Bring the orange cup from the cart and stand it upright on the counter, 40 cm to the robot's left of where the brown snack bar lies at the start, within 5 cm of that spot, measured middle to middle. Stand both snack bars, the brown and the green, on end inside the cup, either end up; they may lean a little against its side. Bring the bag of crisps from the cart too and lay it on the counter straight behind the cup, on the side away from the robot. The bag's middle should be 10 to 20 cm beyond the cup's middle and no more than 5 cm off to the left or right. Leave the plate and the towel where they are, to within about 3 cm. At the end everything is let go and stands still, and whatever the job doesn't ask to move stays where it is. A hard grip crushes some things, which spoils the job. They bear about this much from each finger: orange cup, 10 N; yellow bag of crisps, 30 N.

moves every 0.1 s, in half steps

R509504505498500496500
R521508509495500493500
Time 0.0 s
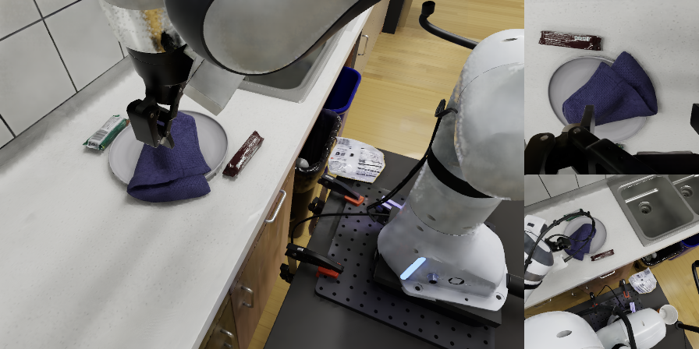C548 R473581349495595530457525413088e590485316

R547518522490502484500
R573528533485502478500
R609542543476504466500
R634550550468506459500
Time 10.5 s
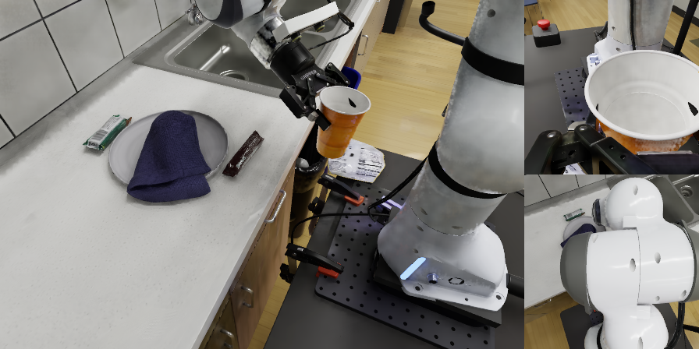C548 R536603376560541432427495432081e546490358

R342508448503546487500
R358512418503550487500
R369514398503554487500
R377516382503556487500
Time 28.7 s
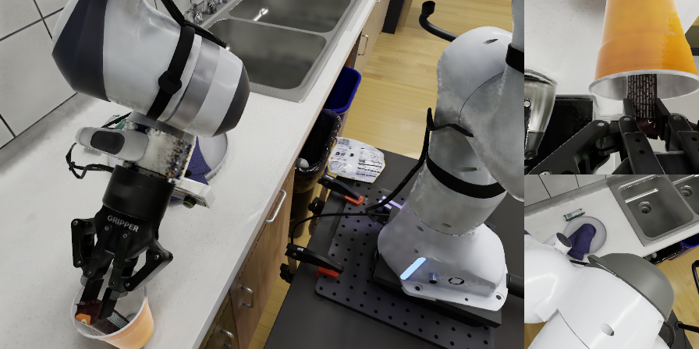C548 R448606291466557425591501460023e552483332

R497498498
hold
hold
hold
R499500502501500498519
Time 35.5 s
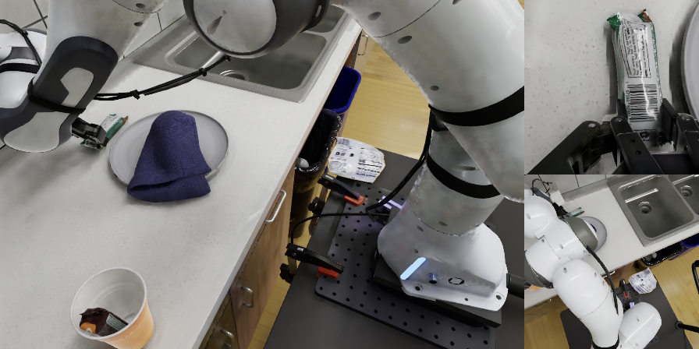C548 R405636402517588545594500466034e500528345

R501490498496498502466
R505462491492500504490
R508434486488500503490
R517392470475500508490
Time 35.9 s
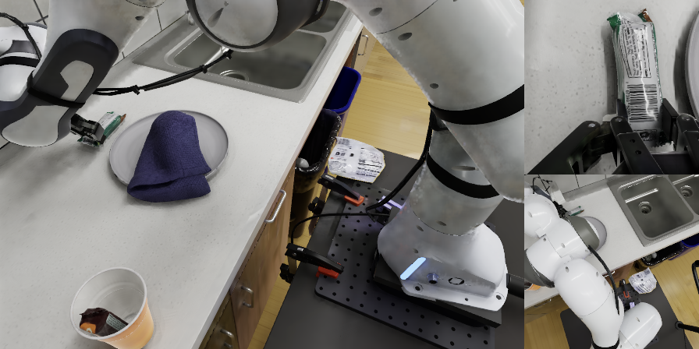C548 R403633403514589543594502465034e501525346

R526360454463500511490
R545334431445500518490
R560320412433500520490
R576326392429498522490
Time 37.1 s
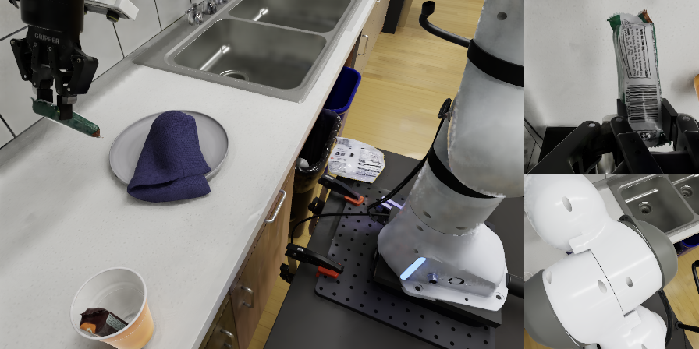C548 R422582355478585453591501459034e543487345

R611414320432498528490
R607420324438498527490
R604426327442498528490
R601446332450498524490
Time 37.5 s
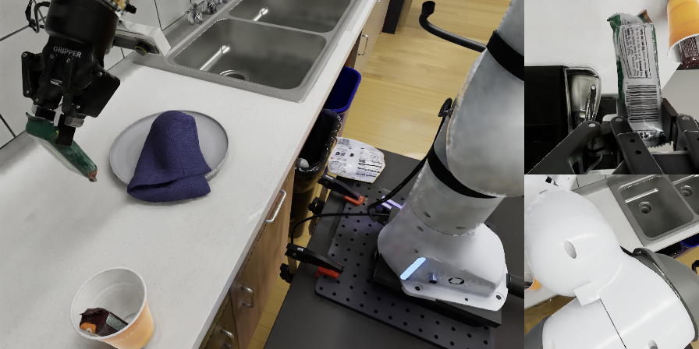C548 R433575333470567432591498458034e555483338

R597460334457498522490
R589484346469498519490
R581498357476498517490
R569506381486498514490
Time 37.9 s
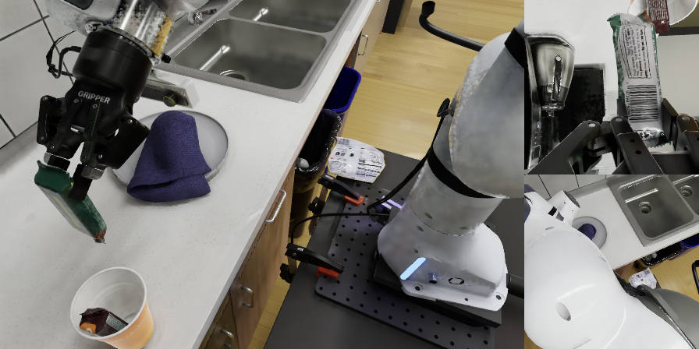C548 R445575309467551420591496460034e566481330

R553510404492500514490
R536504432496502512490
R523496452496502512490
R514484470497502510490
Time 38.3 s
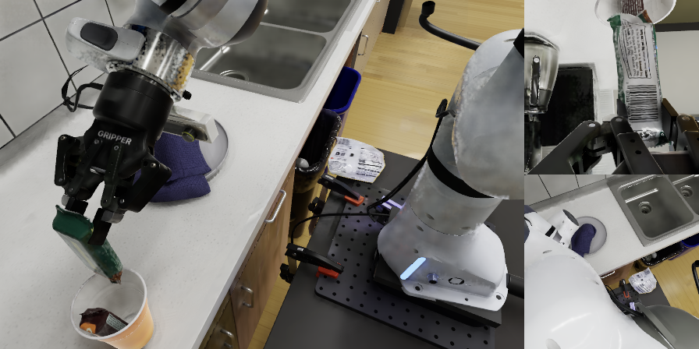C548 R451580300467550420591496460034e570481327

R505478481497500510490
R500474484497500510490
R500472484496500512490
R500472484496500512490
R500472484497500510490
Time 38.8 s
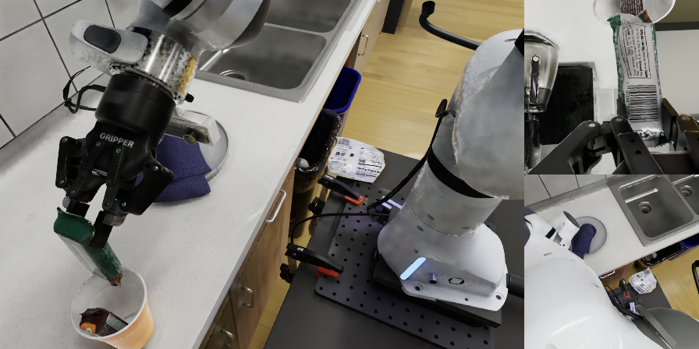C548 R451580300466549420591496460034e570481327

R501476486498500509490
R503482490498500506490
R504490495
R503498500
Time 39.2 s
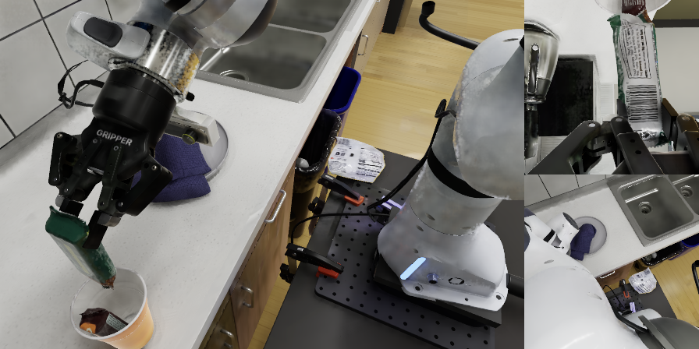C548 R451577298464547419591500459034e573481325

hold
hold
hold
hold
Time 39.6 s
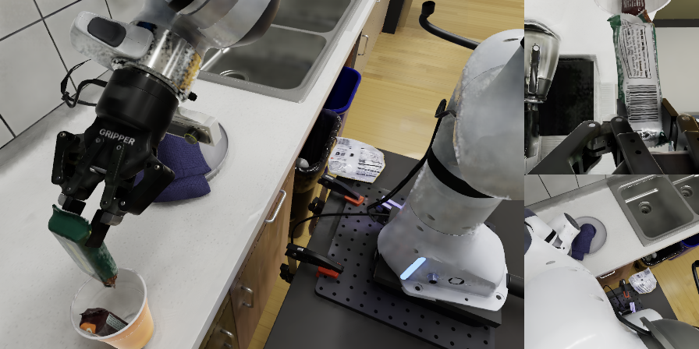C548 R452577298464547420591500459034e573481325

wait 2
R498506499
R500512500497498495490
R499532502495498493490
R500550503493498492490
R500572503494498495490
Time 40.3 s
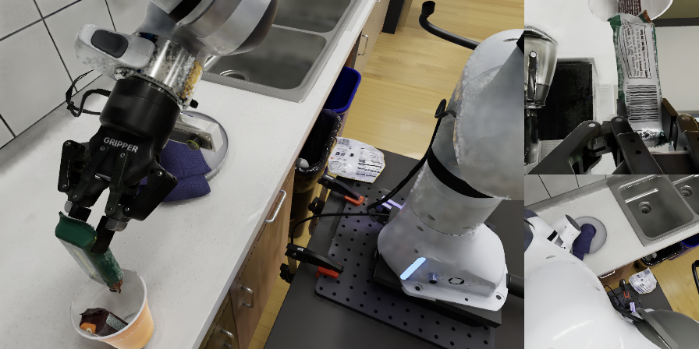C548 R452580298465547419591497459034e571481326

R498586503492500497490
R496592502493500499490
R493594505
R491588505497502500490
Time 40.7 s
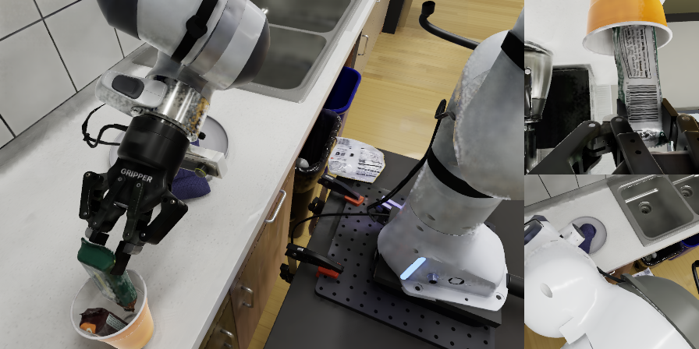C548 R453593298466543416592495460034e560482332

R489580507
R488568506499502502490
R486560504
R485544506
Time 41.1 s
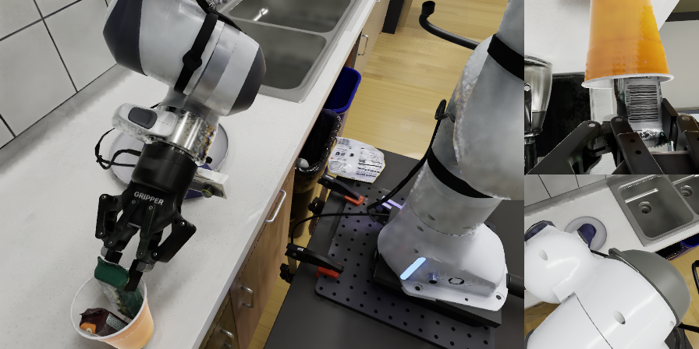C548 R454603298466542416591494460034e552484336

R482534506
R484520508
R485512506
R485506506
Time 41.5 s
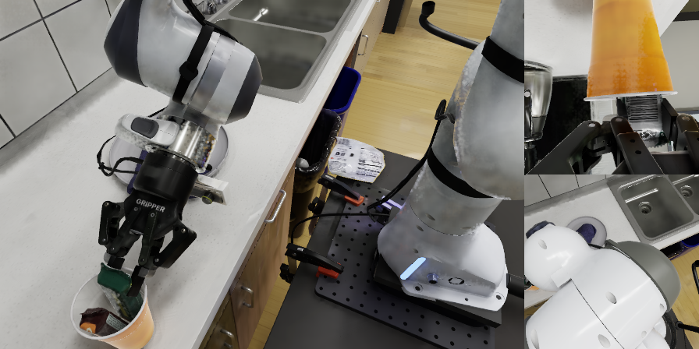C548 R454606298466541416592494460034e548485337

R487504507
R487504507
R488504506
R489504504
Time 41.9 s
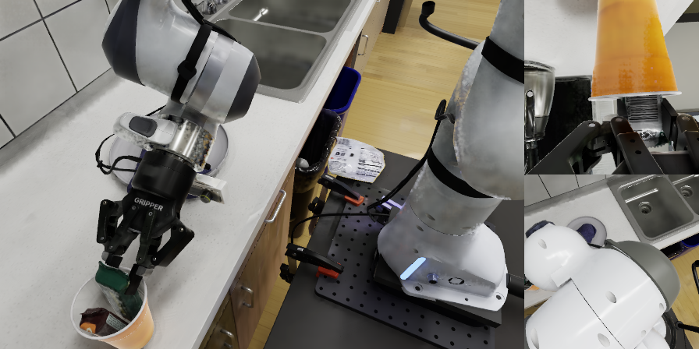C548 R453606298465542416591495460034e548485337

R493504502
R497502500
hold
hold
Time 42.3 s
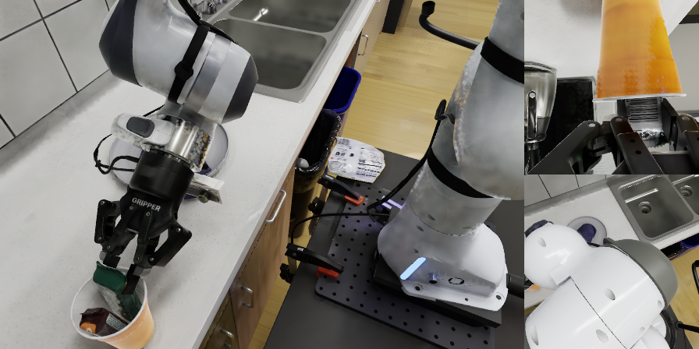C548 R452606298465542416591495459034e548485338

hold
hold
hold
hold
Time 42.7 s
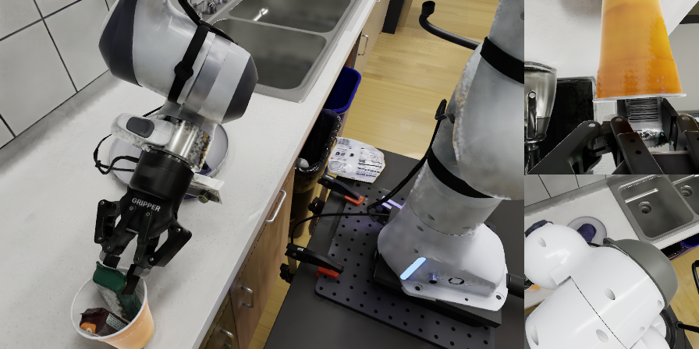C548 R452606299465542416591495459034e548485338

hold
R501500498500500500522
R501500498500498500522
R501500498500498500522
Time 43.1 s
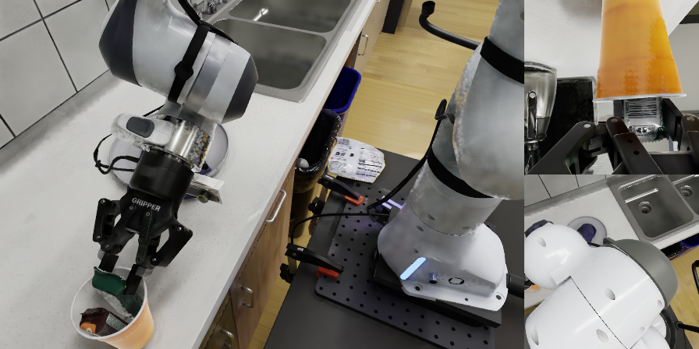C548 R452606299465542416591495459045e548485338

R501500498500500500516
R503496505500500500507
R506494512
R515484532
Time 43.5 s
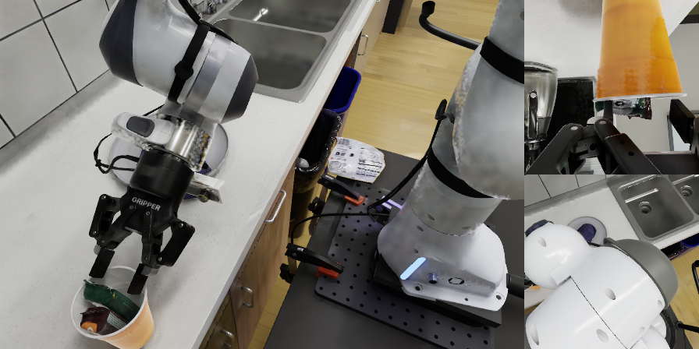C548 R452606299465542417591495459056e548485338

R525474548
R547464579504496498500
R568456598505492497500
R595454622511490493500
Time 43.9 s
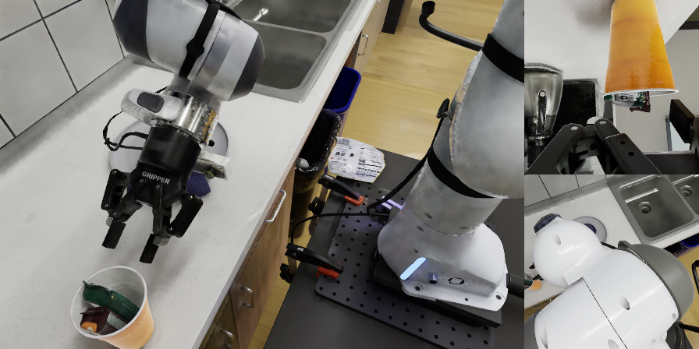C548 R455604311466545418592497460056e552484338

R613454634516488492500
R628464638523486487500
R638472638528482487500
R645486636538474482525
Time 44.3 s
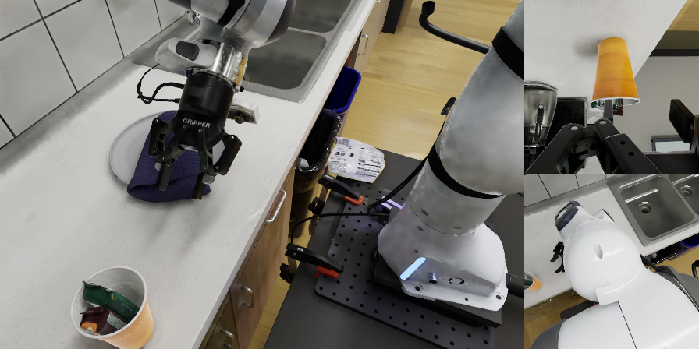C548 R470601334474557422594498467058e562482337

R650498635544468477525
R653512632554462471522
R650520633559458468513
R647524633563456466505
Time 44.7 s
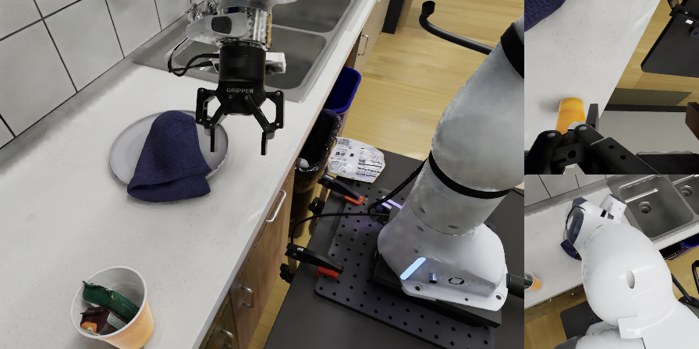C548 R492604356497579439599492485081e569481333

R642530636567454467500
R641536641569454468500
R644542640571454469500
R648554626564458471500
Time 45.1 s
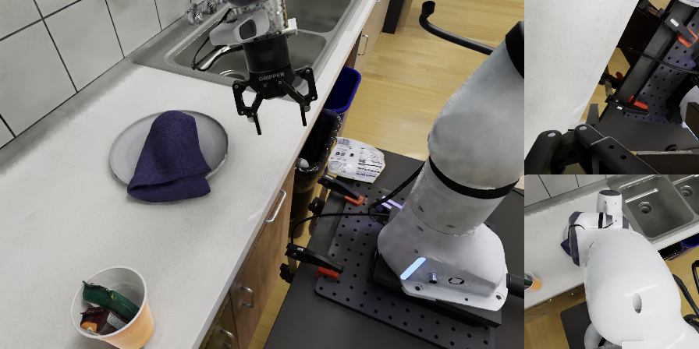C548 R513610378523593471597477504081e572481330

R649562611557462474500
R649574588546470478500
R646586573538476482500
R630592552528482487500
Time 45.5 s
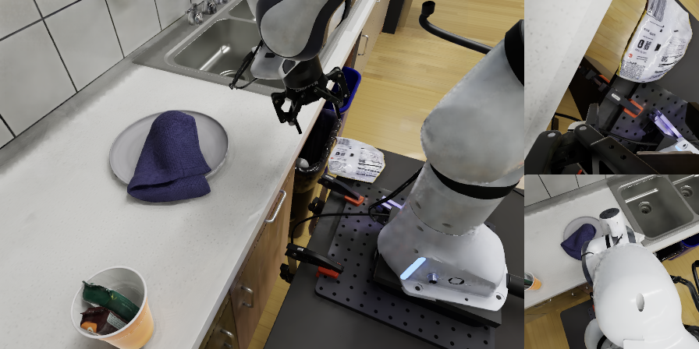C548 R534621393537593498592463513081e572481329

R611598537520486491500
R579592522511492496500
R556584514505496497500
R532566508
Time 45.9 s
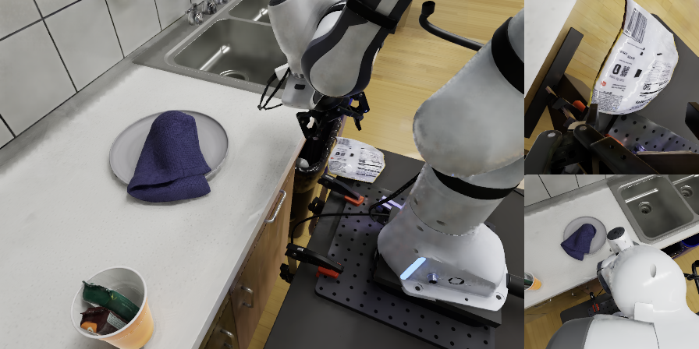C548 R546633397540591507590459515081e568481335

R518550507
R508532503
R503518505
R504508508
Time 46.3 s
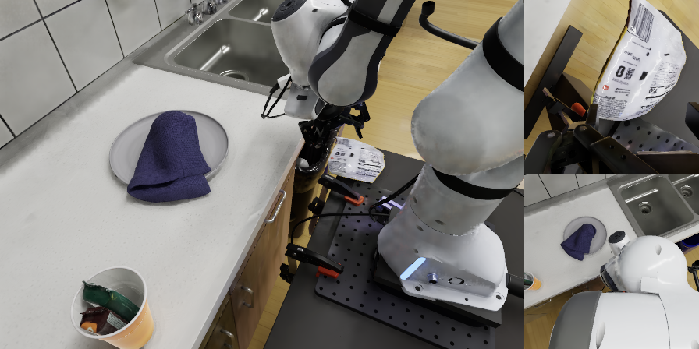C548 R547637396541591506590459515081e565482341

R504504508
R504504508
R503504505
R503504502
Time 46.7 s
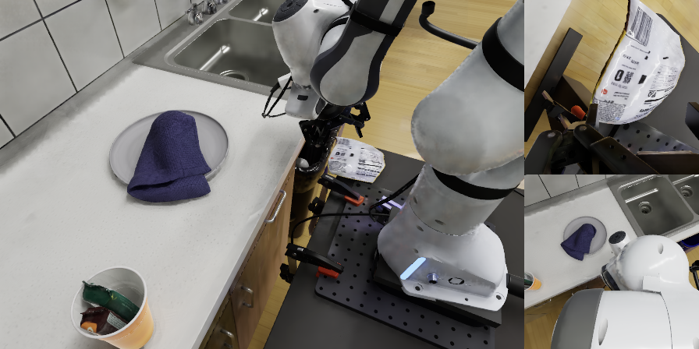C548 R548638397541591507590459514081e565482342

hold
hold
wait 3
R498504499
R500508497
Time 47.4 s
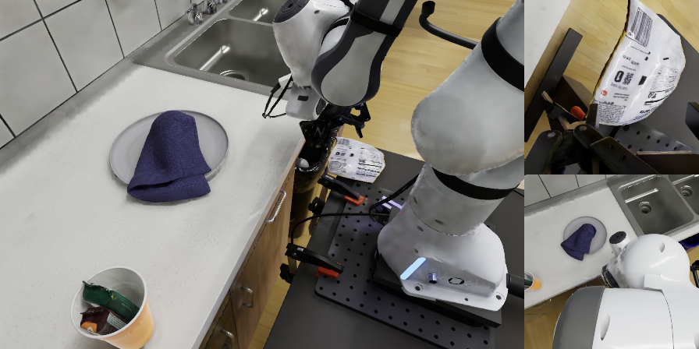C548 R548638398541591507590459514081e565482343

R501524496500498500500
R501540493498496499500
R505554491
R507564491498498496500
